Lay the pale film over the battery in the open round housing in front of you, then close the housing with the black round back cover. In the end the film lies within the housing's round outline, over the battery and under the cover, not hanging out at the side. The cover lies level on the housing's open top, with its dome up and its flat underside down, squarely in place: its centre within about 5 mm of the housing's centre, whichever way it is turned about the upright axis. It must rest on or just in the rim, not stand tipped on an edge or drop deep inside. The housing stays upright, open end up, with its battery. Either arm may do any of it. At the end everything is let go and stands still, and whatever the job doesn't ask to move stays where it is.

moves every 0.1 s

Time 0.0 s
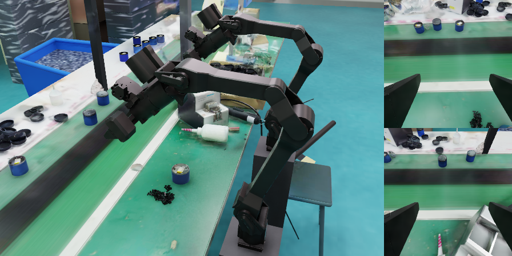C530 R495609549426563525532500595086 L456611440428565523532502595086

R505502505500502499500 L500504506499501498470
R510503509499505497500 L500509512498502495470
R520506518498509495500 L499517523497504491483
R527507525497512494500 L499522530496505488505
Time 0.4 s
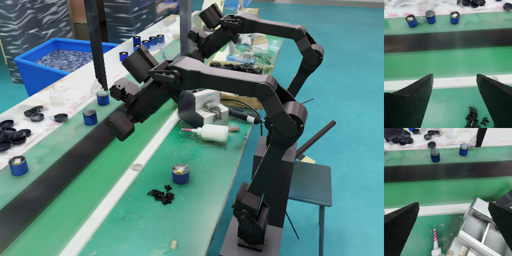C530 R498610552430566528537500593086 L456614444433571523535502594054

R537511534496516491500 L499531540494506484500
R542514539494519490500 L499537546492507482500
R545518544493521490500 L499541549491507481500
R545521546492521489500 L499542549491508480500
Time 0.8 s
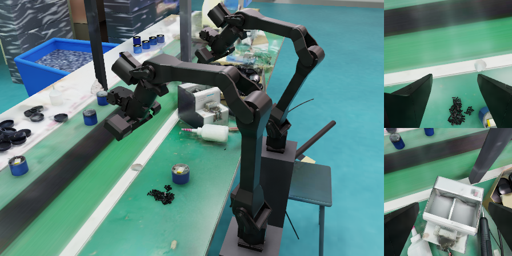C530 R517617570452578539563500578086 L456631464458589520546502589056

R544522546491520490500 L498543547491507481500
R542523546490520491500 L499545545490507481500
R538527545490519492500 L499544540490506483500
R537529545490518492500 L499541535491505485500
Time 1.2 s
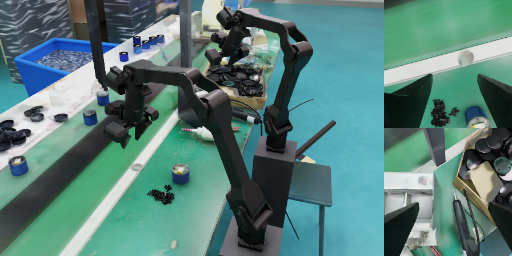C530 R533627589473589538582500558086 L456650481484598509554501584056

R530528541490515494500 L499538526493504488500
R526527538491514495500 L499534521494503490500
R519525532493511496500 L500529514495502492500
R515523528494509496500 L500524509496501494500
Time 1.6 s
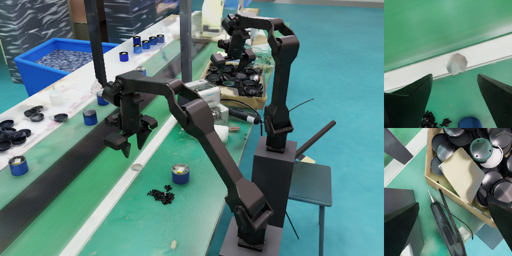C530 R543639603486594530591500542086 L456663488498600501558500582056

R510519522495507498500 L500516504498501497500
R508516518496506498500 L499511501
R505511512497503499500 L499505501
R503506509498502499500
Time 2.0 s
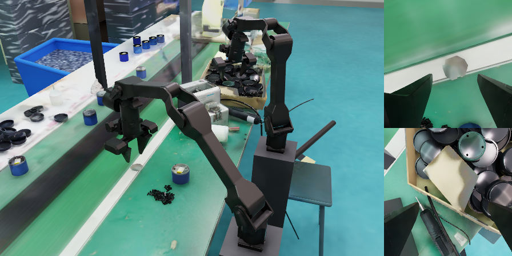C530 R546645609491596526593499536086 L456667489500600500558500582056

R502503504
hold
hold
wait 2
R500500508500500500486 L500502500500496499500
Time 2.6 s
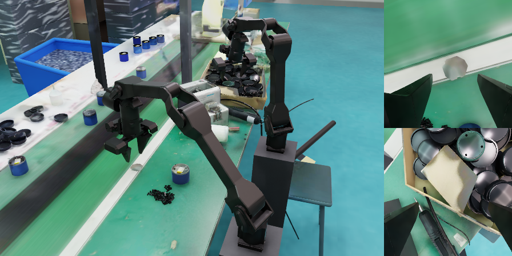C530 R546645610491596525593499535081 L456667489500600500558500582056

R500501516499501500486 L501504500500492499500
R500503531497503499500 L501508500500488499500
R500504541496504499505 L502511500500486499500
R500506545496504499500 L502513501501487500500
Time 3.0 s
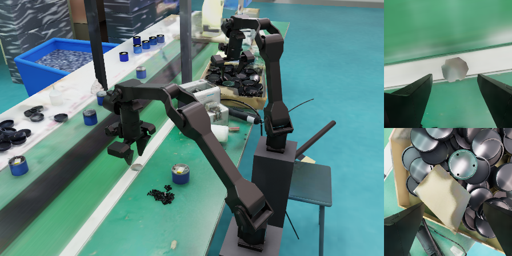C530 R546647620493597522595499532072 L457670489501600500546500589056

R501506543496503499500 L502516500500488500500
R501506536497503499500 L501515500500491500500
R501506529498502499500 L501514500500494500500
R500507519498501500500 L500511500500497500500
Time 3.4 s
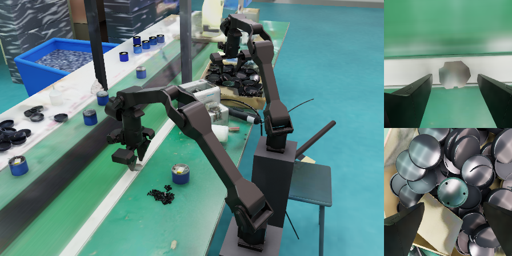C530 R546650636495598518596499528072 L458676489501600500534500594056

R500506511 L501508499
R500503504 L500503500
hold
hold
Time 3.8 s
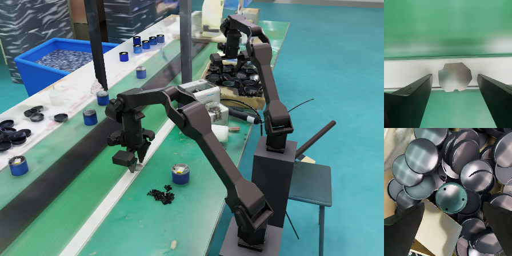C530 R546652638495598517596500528072 L458677489501600500533500594056

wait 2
L500502500
L500503500
L500505499
L500500500
L500500500
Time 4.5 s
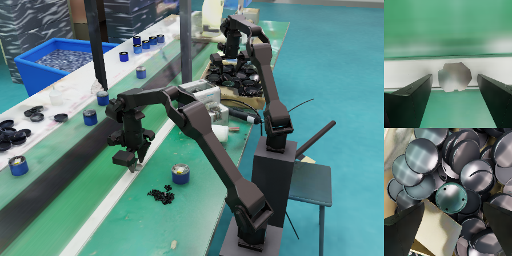C530 R546652638495598517596500528072 L458677489500600500533500594056

L500501500
hold
hold
L500501500500500500495
L500501500500500500495
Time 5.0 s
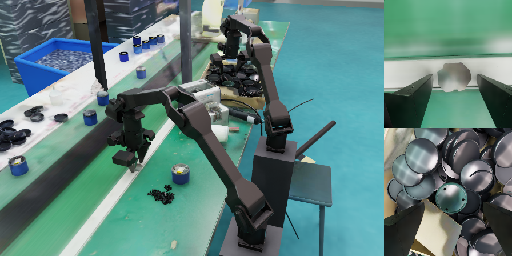C530 R546652638495598517596500528072 L458677490500600500534500594051

L501501500500500500492
L500500500500500500492
L500500499500500500495
L500501499500500500492
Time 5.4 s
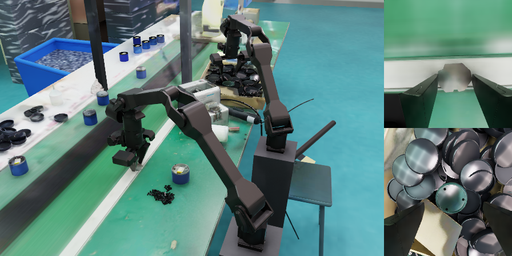C530 R546652638495598517596500528072 L458677489500600500533500594041

L500501500500500500495
L500500500500500500492
L500500500500500500492
L500500500500500500495
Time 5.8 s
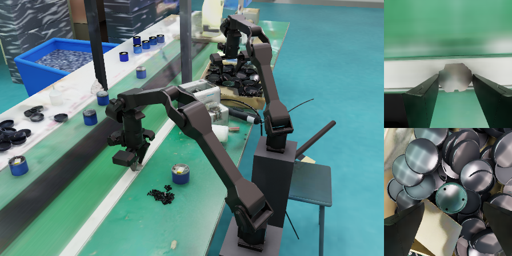C530 R546652638495598517596500528072 L458677489500600500533500594039

L500500500500500500492
L500500500500500500495
L500500500500500500495
R500508500500501499500 L502494499500500500506
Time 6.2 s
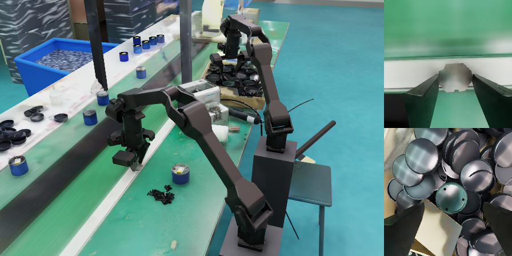C530 R546652638495599517596500528072 L458677489500600500533500594038

R500516499 L503486498
R500522499 L510476494
R499523498 L516466492
R500519499 L532466485
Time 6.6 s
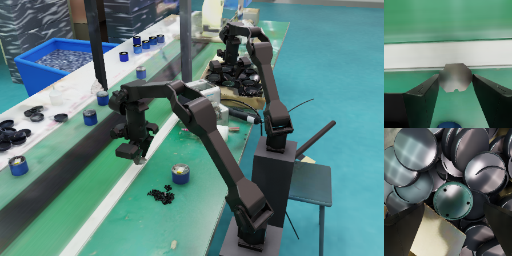C530 R546660637496599516596499528072 L463668487500600500534500594038

R500516500 L544469480
R500511500 L549479478
R500507500 L548486479501500499500
R500503500 L542493481
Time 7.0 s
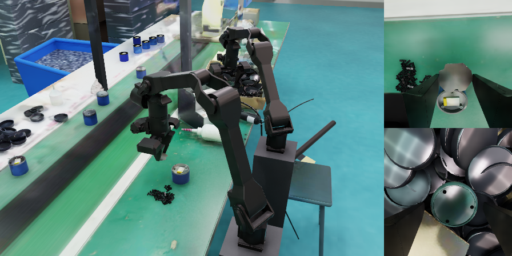C530 R546664637496599516596499528072 L482660479501600500534500594038

L537496484
L529498488
L524499490
L516499493
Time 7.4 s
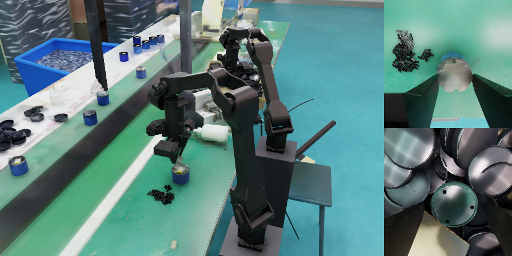C530 R546664637496599516596499528072 L492659474501600500534499594038

L511499496
L505498498
L502498499
hold
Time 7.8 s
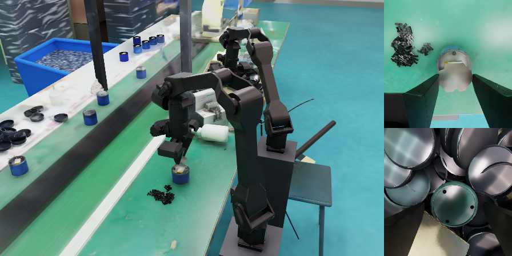C530 R546665637496599516596499528072 L495659473501600500534499594038

hold
hold
hold
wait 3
R500501500500500500495 L499507502
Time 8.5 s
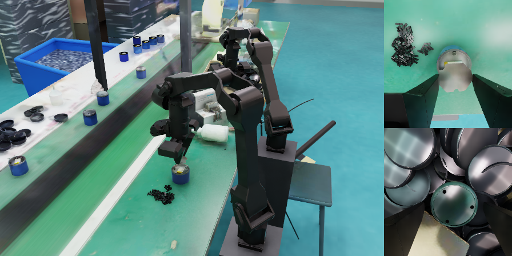C530 R546665637496599516596499528071 L495659473501600501534499594038

R499500500500500500495 L498514502
R500500500500500500492 L499517501
R500500500500500500492 L499516500
R500500500500500500495 L499512500
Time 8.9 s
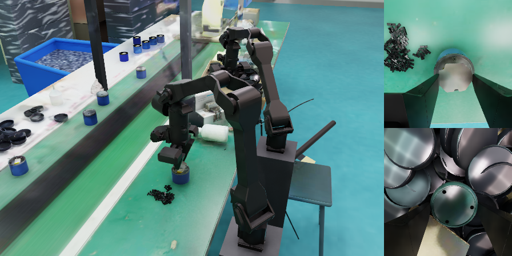C530 R546665637496599516596499528058 L495664474500600501534499594038

R499500500500500500492 L499509500
R500500500500500500495 L500504500
R500500500500500500492
R500501500500500500492
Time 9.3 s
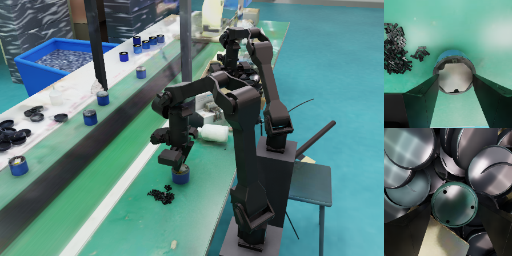C530 R546664637496599516596499528055 L495666474500600501534499594038

R500500500500500500495
R500500499499500500492
R500500500500500500495
R500500500500500500495
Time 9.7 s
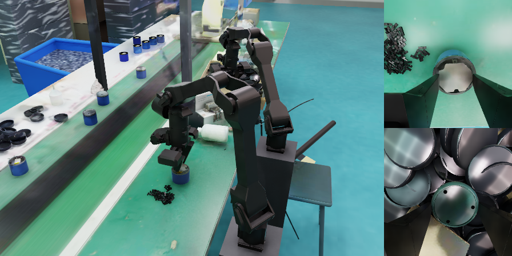C530 R546664637496599516596499528054 L495666474500600501534499594038

R500501500500500500506
hold
hold
R501492499 L501500500
R501484498502500500500
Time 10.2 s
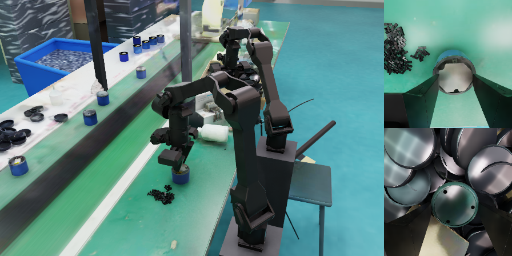C530 R546664637496599516596499528054 L495666474500600501534499594038

R500469492504499501500 L501500499499500500514
R500459486505499502500 L501500499499500500514
R498452470506497502500 L501500500500500500509
R496451458506495502500
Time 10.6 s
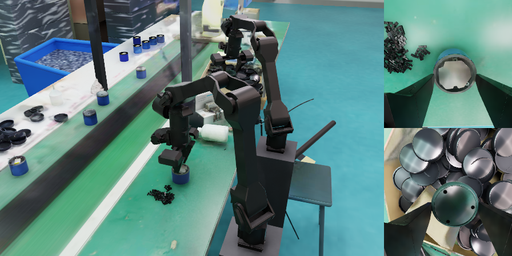C530 R546646629494597523595499530054 L495666474500600500534500594051

R494458444504492501500 L500499500
R493465438503491501500 L500498500
R490474433502488501500 L500492498
R488478432502486501500 L499486497
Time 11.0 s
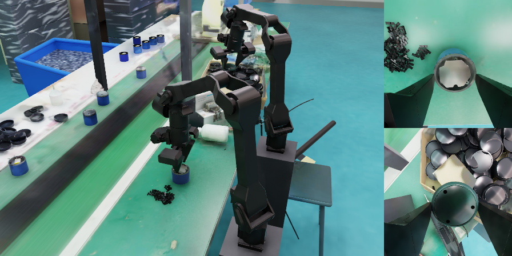C530 R542632604488596527590499543054 L495664473500600500533500594051

R486484430502482501500 L495478488500498503500
R485488429501479501500 L492473480501497504500
R483493429500477501500 L487469467502495507500
R481496429500475500500 L483468457503494509500
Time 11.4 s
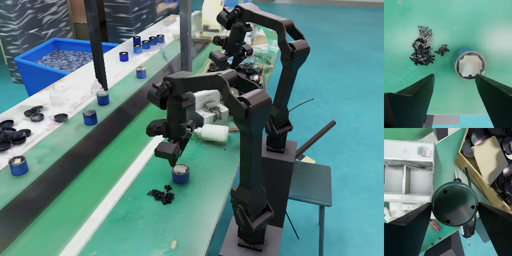C530 R536627576480595523574500567054 L491653464494600502528500596051

R480500429500474500500 L481470449502493510500
R479503429500474500500 L481473446502493510500
R478507431500474499500 L480475446502493510500
R477510432500475499500 L479478446502493510500
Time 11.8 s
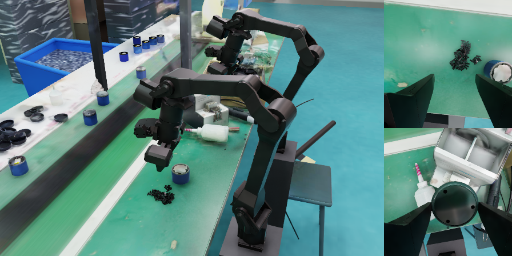C530 R528628547473595514545499589054 L483642443480598504518500598051

R476515433500476498500 L481481449501493510500
R475518433499477498500 L483483453501493510500
R473523436499478497500 L486486460501495508500
R472527437499478496500 L487487465500496507500
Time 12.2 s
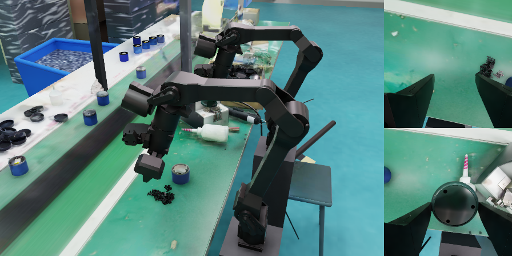C530 R518636520474596505514499599054 L476636424467594503510500600051

R473530439500480496500 L490490472500496506500
R473530440500480496500 L491492477500497505500
R475530445500483496500 L494495484500498503500
R477528448500484497500 L496496490
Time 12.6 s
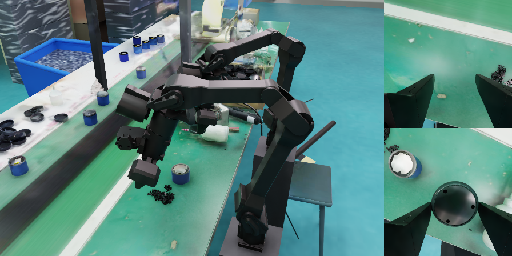C530 R508648498479598499488498599054 L473633416462592502506501600051

R482525455501487498500 L498498495
R484523461501489498500
R487519470500492498500
R490516475500493499500
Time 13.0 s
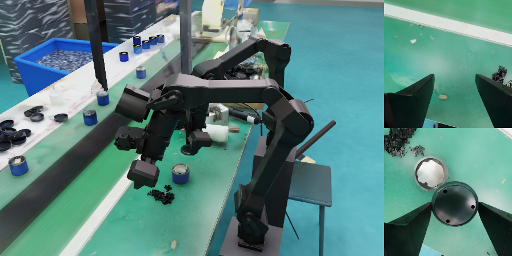C530 R503657483482598497474498597054 L473632415462592502506500600051

R494511483500495499500
R495507488500497499500
R497503494
R499501498
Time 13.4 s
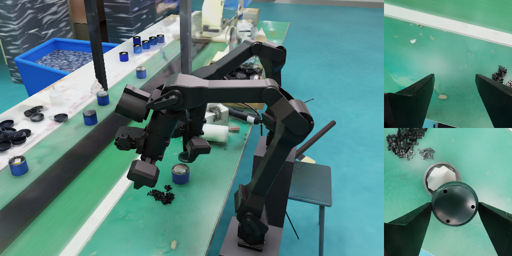C530 R501660479483599497471498596054 L473632415462592502506500600051

hold
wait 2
R496503495
R492504491
R489507489
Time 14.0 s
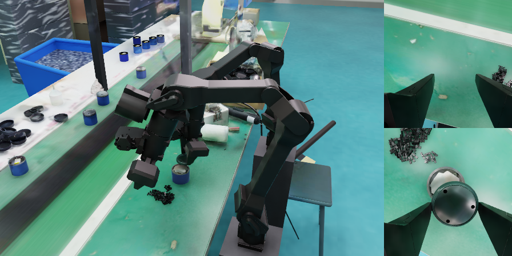C530 R499661477484599496470499595054 L473633415462592502506500600051

R488509488
R491510490
R493509493500499501500
R497507497
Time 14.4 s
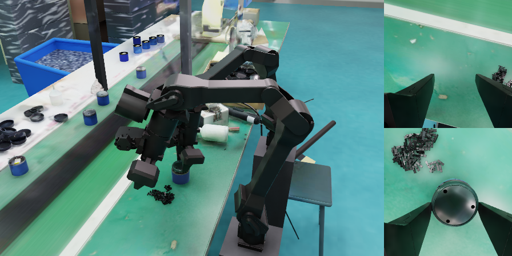C530 R496665474483599496470499595054 L473633415462592502506500600051

R499506499
R500504500
hold
hold
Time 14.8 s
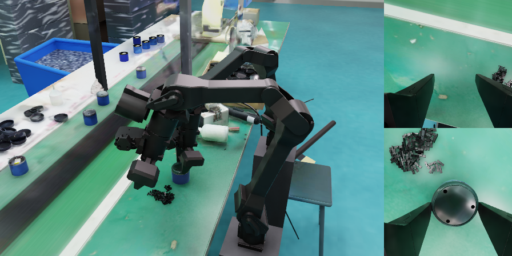C530 R496666473483598496470499595054 L473633415462592502506500600051

hold
R500500500500500500514
R500500500500500500514
R500500500500500500508
hold
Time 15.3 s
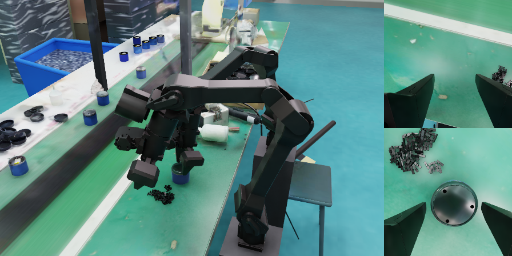C530 R496666474483598496470498595068 L473633415462592502506500600051

hold
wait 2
R500492500
R501485500
R502474500
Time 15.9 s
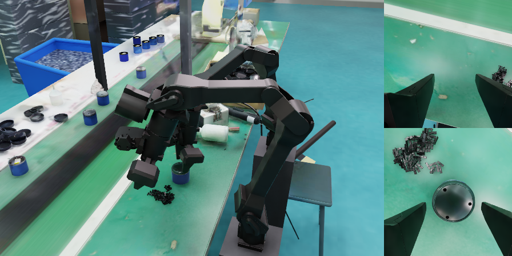C530 R496664474483598496470498595068 L473633415462592502506500600051

R502466501
R504468501
R505473502
R504482501
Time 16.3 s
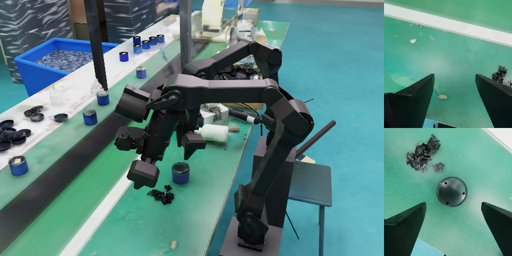C530 R497651474483598496470498595068 L473633415462592502506500600051

R502487501
R501493500
R500498501
R500500500
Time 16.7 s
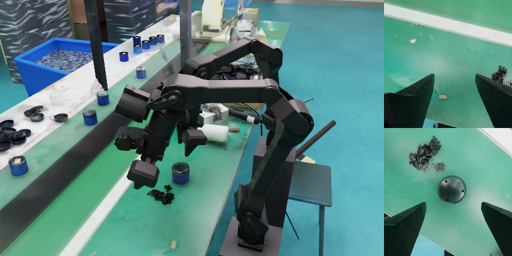C530 R498649474483598496470498595068 L473633415462592502506500600051

hold
hold
hold
hold
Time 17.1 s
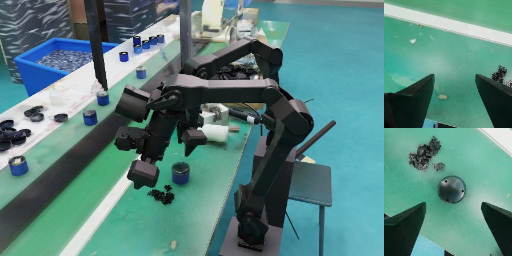C530 R498649474483598496470498595068 L473633415462592502506500600051

hold
hold
hold
hold
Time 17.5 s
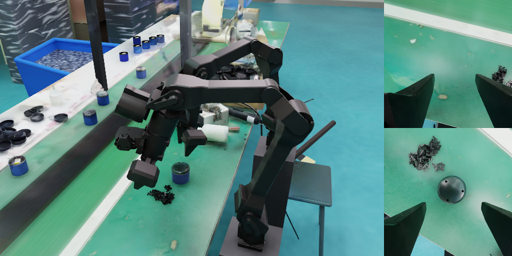C530 R498649474483598496470498595068 L473633415462592502506500600051

hold
hold
hold
hold
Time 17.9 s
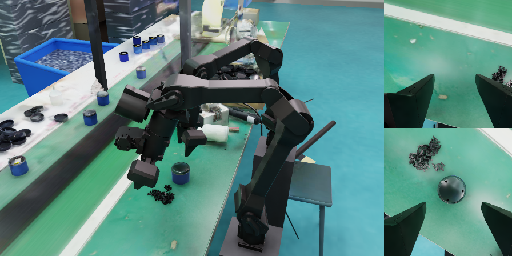C530 R498649474483598496470498595068 L473633415462592502506500600051

done
